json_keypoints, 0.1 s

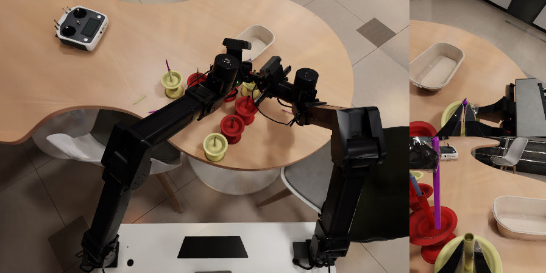R 533 -148 101, 66 70 -26, 73 -68 1, 9. L 521 -116 182, 75 -54 -37, -47 -84 28, 3. Camera -43 12 902, 41 1 -91, -1 -100 -1
{"right": {"points": [453.4, -232.5, 131.6, 522.3, -138.2, 100.4, 543.7, -158.3, 100.8]}, "left": {"points": [431.0, -51.0, 226.4, 515.7, -126.1, 184.9, 526.6, -106.7, 178.4]}}

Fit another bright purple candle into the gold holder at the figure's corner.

{"right": {"points": [453.4, -232.6, 131.4, 525.7, -141.4, 100.5, 540.3, -155.1, 100.8]}, "left": {"points": [433.2, -55.6, 227.0, 518.1, -134.1, 193.3, 529.6, -117.9, 190.6]}}
